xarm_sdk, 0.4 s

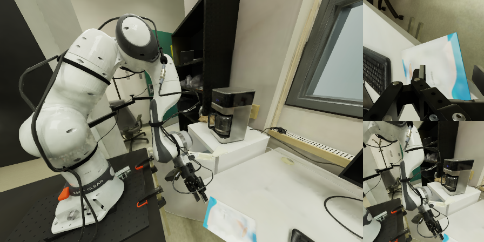R 382 -159 115, 15 -74 -66, -23 62 -75, 61. Camera 224 -382 642, 34 84 -42, 91 -40 -7
arm.set_servo_cartesian([382.5, -158.6, 114.8, -131.5, -4.6, -164.8])
arm.set_gripper_position(596)

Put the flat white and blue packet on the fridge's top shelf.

arm.set_servo_cartesian([392.5, -164.8, 84.6, -124.7, -1.1, -164.7])
arm.set_gripper_position(593)
